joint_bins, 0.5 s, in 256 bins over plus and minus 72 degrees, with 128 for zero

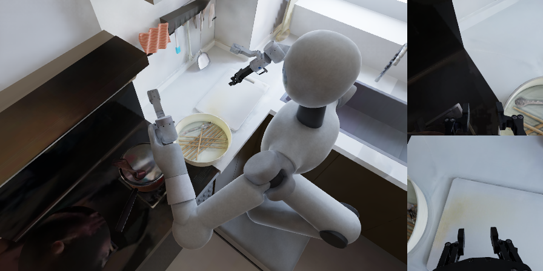R joints 12 66 -8 -125 108 61 -36, 427 -225 201, 56 31 -77, 37 -92 -10, 36. L joints -42 52 33 -108 -83 67 20, 518 203 211, 60 -31 -74, -46 -89 0, 37. Camera -33 571 1105, 34 -42 -84, -77 -63 0

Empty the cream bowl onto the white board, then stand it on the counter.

157 112 89 129 151 119 89 127 88 134 178 142 118 128 111 127
